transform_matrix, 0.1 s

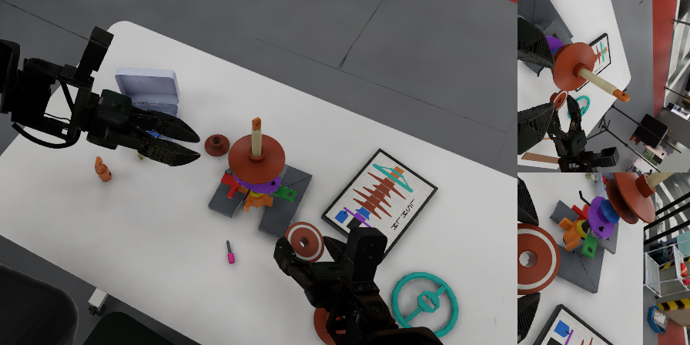R 465 -131 94, 54 62 -57, 55 -77 -32, 78. L 459 75 251, 33 -84 -43, -73 -52 45, 44. Camera 157 -213 954, 40 22 -89, 49 -87 0
right matrix: 0.642 0.547 0.537 0.465 0.139 -0.772 0.620 -0.131 0.754 -0.324 -0.571 0.094; gripper: 0.078
left matrix: 0.598 -0.730 0.330 0.459 -0.167 -0.517 -0.840 0.075 0.784 0.447 -0.431 0.251; gripper: 0.044

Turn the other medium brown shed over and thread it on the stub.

right matrix: 0.748 0.341 0.570 0.446 -0.191 -0.711 0.677 -0.094 0.636 -0.615 -0.466 0.133; gripper: 0.064
left matrix: 0.750 -0.520 0.409 0.431 0.094 -0.528 -0.844 0.092 0.655 0.671 -0.348 0.244; gripper: 0.049
